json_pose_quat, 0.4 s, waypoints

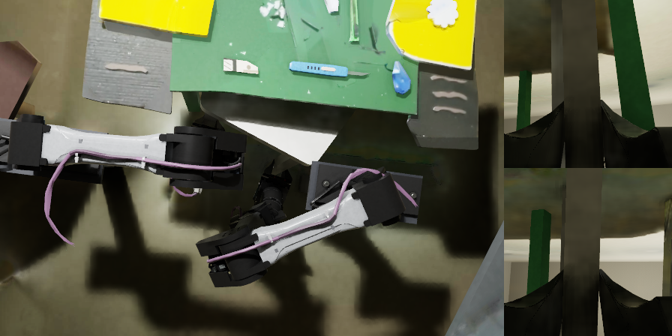R 30 -184 153, 56 -11 -82, 18 98 -2, 31. L 119 19 222, 43 -1 -90, 15 99 6, 31. Camera -1 2 1374, 2 -9 -100, 13 -99 9
{"right": {"position": [0.030, -0.184, 0.153], "rotation": [0.295, 0.081, 0.951, -0.035], "gripper": 0.031}, "left": {"position": [0.119, 0.019, 0.222], "rotation": [0.221, 0.080, 0.972, 0.012], "gripper": 0.031}}

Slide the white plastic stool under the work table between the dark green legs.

{"right": {"position": [0.037, -0.188, 0.148], "rotation": [0.332, 0.078, 0.939, -0.031], "gripper": 0.000}, "left": {"position": [0.122, 0.018, 0.222], "rotation": [0.270, 0.066, 0.961, -0.004], "gripper": 0.000}}
